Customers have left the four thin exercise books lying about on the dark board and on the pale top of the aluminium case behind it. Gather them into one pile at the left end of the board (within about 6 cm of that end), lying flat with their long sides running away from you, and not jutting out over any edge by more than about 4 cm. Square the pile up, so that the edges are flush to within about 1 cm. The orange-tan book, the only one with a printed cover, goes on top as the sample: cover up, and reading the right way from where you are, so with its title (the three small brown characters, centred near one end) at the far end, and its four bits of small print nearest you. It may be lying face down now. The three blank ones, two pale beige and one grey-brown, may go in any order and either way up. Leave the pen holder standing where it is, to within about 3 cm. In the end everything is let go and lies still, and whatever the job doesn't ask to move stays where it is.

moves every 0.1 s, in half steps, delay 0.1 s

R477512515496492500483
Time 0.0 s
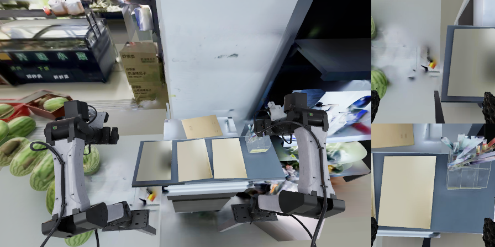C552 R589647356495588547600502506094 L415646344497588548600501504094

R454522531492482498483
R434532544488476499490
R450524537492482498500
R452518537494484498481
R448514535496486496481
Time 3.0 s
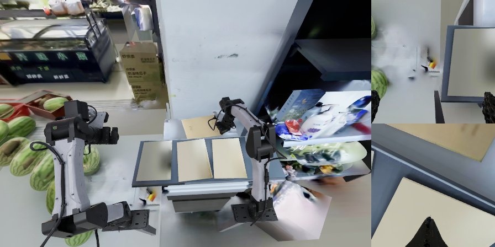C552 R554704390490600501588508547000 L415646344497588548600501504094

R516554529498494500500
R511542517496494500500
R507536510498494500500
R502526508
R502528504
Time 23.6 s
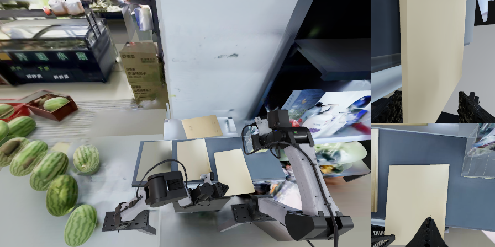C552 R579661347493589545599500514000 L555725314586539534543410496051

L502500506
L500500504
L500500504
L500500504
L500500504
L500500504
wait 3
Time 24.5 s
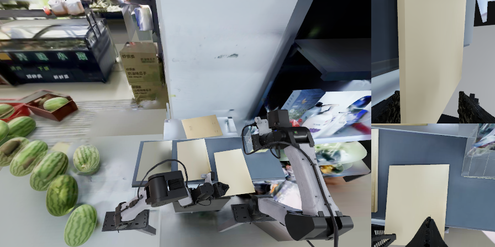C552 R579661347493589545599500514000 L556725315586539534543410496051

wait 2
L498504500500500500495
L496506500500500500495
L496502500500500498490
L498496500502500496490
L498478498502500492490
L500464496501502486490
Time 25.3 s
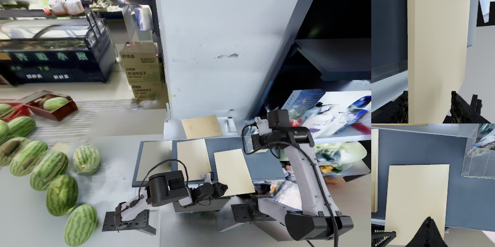C552 R579661347493589545599500514000 L555726315585540534544410496038

L500458496501502486490
L500452496501502488490
L502442494501500488490
L506430494503500488490
L512400493503502488490
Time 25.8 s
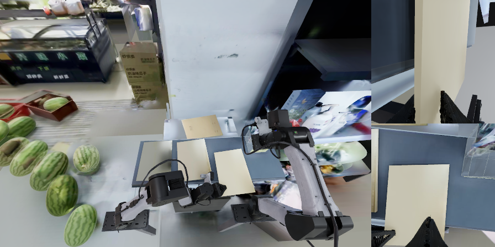C552 R579661347493589545599500514000 L555726315585539534543410497018

L518378491503502490492
L509366489502504494494
L502366492502504498495
L474384501500512504495
L450404509500520508500
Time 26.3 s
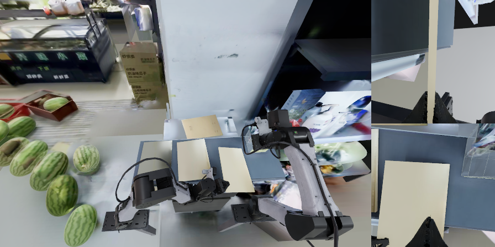C552 R579661347493589545599500514000 L556708316586537534541409496005

L431418518503528510500
L442444509504524508500
L440458493504530508505
L435462483504536508500
L419456484507540510500
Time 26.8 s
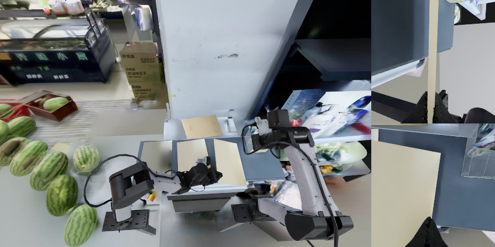C552 R579661347493589545599500514000 L547699323585544529546412497004

L435446491508534502500
L437444489510534499500
L431456480508536502500
L415464479506538506500
L431464480508532502500
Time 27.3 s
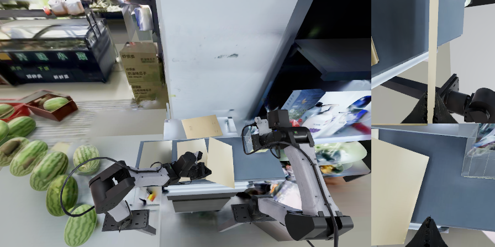C552 R579661347493589545599500514000 L533697325584551516553416491005

L433464478508532500500
L428468474506534500500
L415470477504534500500
L431468480506528498500
L432470472506528496500
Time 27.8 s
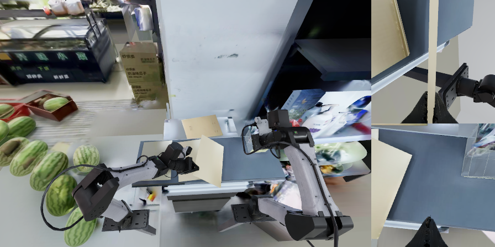C552 R579661347493589545599500514000 L515694330582557507558419487005

L430472470506530496500
L417468476506528494500
L433468478506524492500
L437466475505522490500
L436464473507522488500
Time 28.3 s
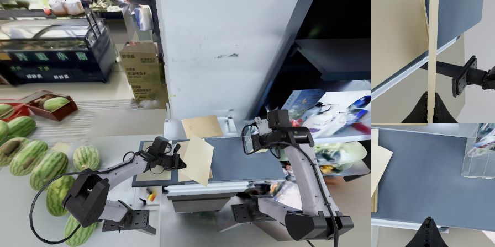C552 R579661347493589545599500514000 L500694332580560502560421486005

L425460482507520486500
L443460481509518485500
L447460479509516485500
L441460479507512486500
L425458486507506484500
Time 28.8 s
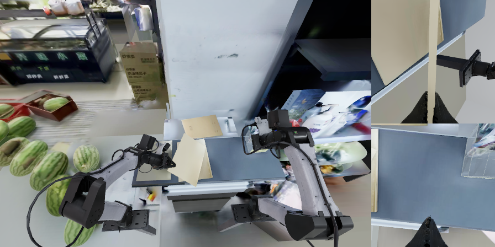C552 R579661347493589545599500514000 L485694333580560501559421485005

L443458485507508484500
L449462479509508483500
L447462477509506481500
L433464484509500479500
L451464485509500479500
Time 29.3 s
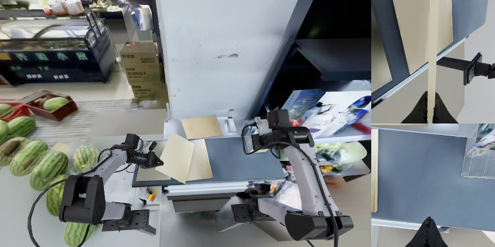C552 R579661347493589545599500514000 L469694336580559507559420488005

L455466480509500477500
L453470476507498478500
L439472479507492476500
L457470482507494478500
L469468480509494477500
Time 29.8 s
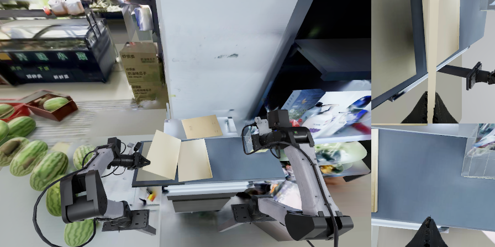C552 R579661347493589545599500514000 L452694337581557517558419492005

L477468477511494475500
L477468479509492475500
L481470481507492476500
L493470480507496478500
L499468484507496478500
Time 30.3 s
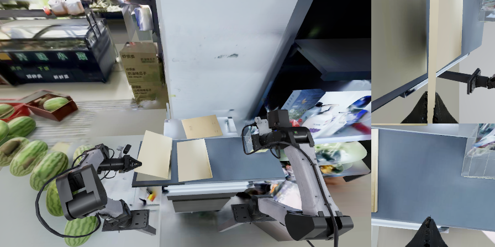C552 R579661347493589545599500514000 L442695335581554525557418494005

L503466488507496478500
L509472489505496480500
L514476491505498480500
L516480491505498480500
L516486491503496480500
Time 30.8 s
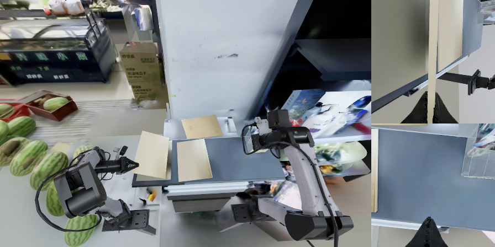C552 R579661347493589545599500514000 L439695334581553527556417493005

L518482491503496480500
L522480491503498480500
L524478491503498480500
L524478491503498480500
L524476491503498482500
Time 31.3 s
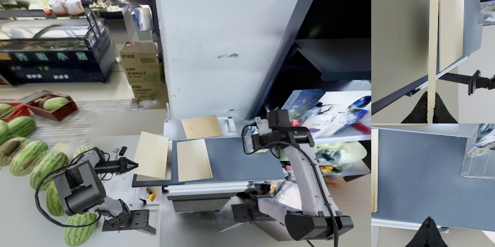C552 R579661347493589545599500514000 L438696334581552527556417494005

L524476491503498480500
L524476491503498480500
L524476491503498480500
L524476491503498480500
L524476491503496480500
L522478491501496482500
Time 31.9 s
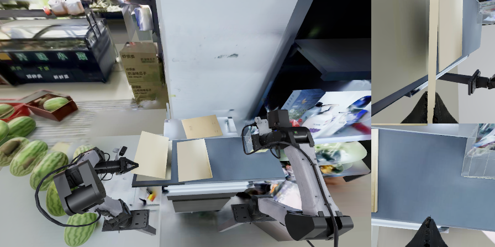C552 R579661347493589545599500514000 L438696334581551528555417492005

L520478491501496484500
L518478491501498484500
L518478491501498484500
L518478493501496484500
L518478491499496484500
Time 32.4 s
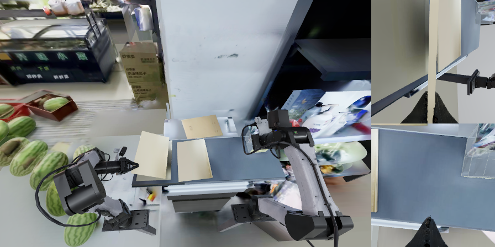C552 R579661347493589545599500514000 L438696334582550528554416492005

L518478491499496484500
L518478491499496484500
L518478491499496484500
L520478491499496484500
L518480493499498486500
L512482495499498490500
L510484497502500494500
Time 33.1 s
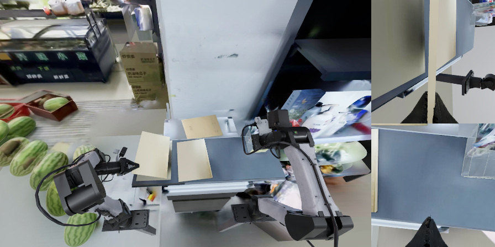C552 R579661347493589545599500514000 L440695333584547528551414493005

L508486498
L508488498
L508488498
L512492497502498496509
L518498495504498496500
L520504495504496496500
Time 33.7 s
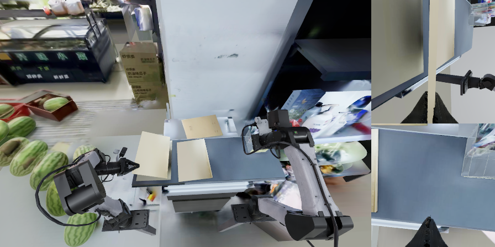C552 R579661347493589545599500514000 L440695333584546528549413494005

L518506499508496498500
L514506507510496499500
L513508509510496501500
L509510512510496501500
L505512512510498501500
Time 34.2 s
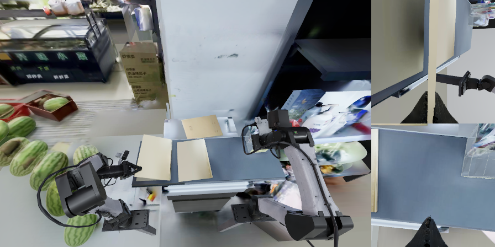C552 R579661347493589545599500514000 L443699331584545529548412497005

L503514514510498501500
L503518512510500501500
L499528512508500500500
L493536512
L487544513506500498514
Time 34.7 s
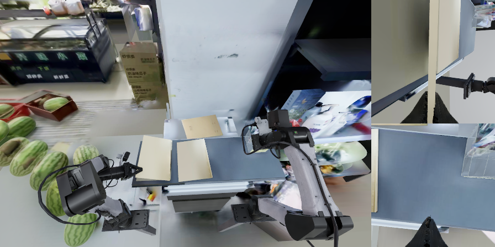C552 R579661347493589545599500514000 L443702331583545531549413496005

L485546511508502502500
L486536509508500504496
L488534509508502504495
L490532507508502506500
L490536505506502504500
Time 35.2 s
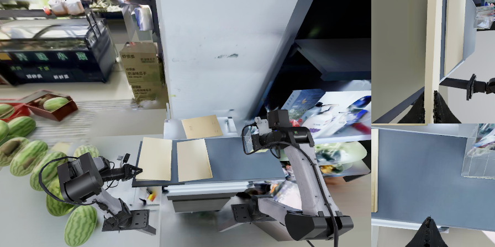C552 R579661347493589545599500514000 L441709332585543531546412496010

L490532507506502506500
L492530504504502506500
L494528504504502506500
L494526502504502506500
L494526500504502506500
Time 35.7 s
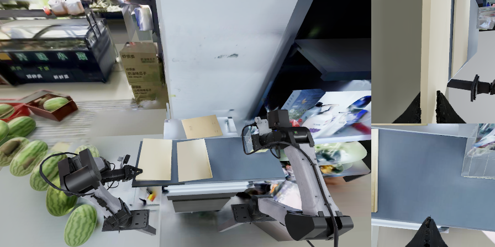C552 R579661347493589545599500514000 L440714333585543532547412495013

L496526500
L496520498
L498516498
L498512498
L500512498
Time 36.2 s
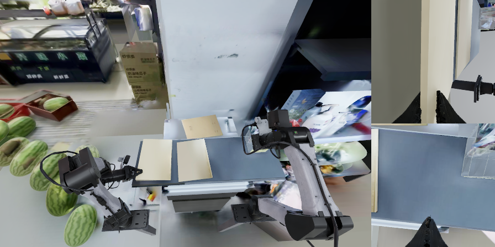C552 R579661347493589545599500514000 L439715334584543533547412493013

L500512498
L500512498
L500512496
L500512496
L500510496
